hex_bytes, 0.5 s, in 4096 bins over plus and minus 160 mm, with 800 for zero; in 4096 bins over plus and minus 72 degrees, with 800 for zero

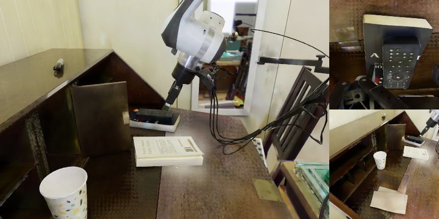R 8 341 802, -42 90 9, -18 1 -98, 83. Camera 428, 0 41 91, 100 0 0

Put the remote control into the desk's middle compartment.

8B07F695A7F87FE7F00E4
